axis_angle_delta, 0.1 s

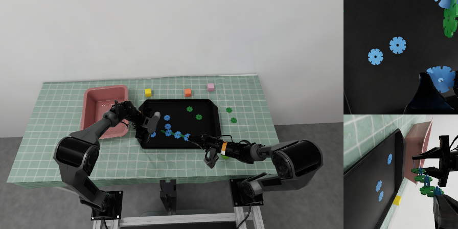R 206 -81 150, 45 84 -29, -1 33 94, 1. L 299 92 93, 6 -40 -92, -89 39 -23, 31. Camera -111 20 932, 49 -3 -87, -8 -100 -1

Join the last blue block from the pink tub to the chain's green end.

right position: 0.0 0.0 0.0; rotation: 0.48 0.00 0.88 0.1; gripper: 0.0
left position: -0.3 -0.4 0.5; rotation: -0.05 0.63 -0.77 1.5; gripper: 2.5
